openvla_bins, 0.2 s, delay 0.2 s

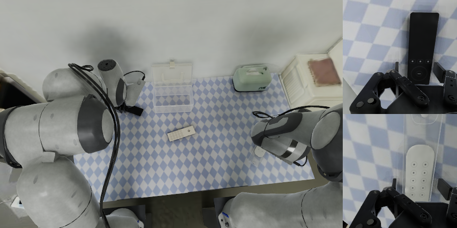R 453 149 958, 0 41 91, -82 -52 24, 78. L -239 -44 1048, 1 42 91, -35 85 -39, 67. Camera 950, 0 -41 -91

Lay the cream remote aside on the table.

128 128 128 128 128 128 226 128 128 128 128 128 128 194
